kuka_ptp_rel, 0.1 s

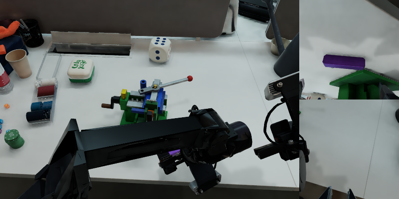R joints 21 47 64 -61 14 -9, 236 -267 267, 72 1 -70, 28 -92 28, 20. L joints -64 142 130 -73 -33 87, 302 -102 56, 48 18 -86, -48 87 -8, 86. Camera -32 -36 616, 68 5 -73, 7 -100 0

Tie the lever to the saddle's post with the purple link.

R: GRIP(19.6)
L: PTP_REL {A1 0.57, A2 1.73, A3 1.41, A4 -0.46, A5 -0.19, A6 0.79}
L: GRIP(86.3)
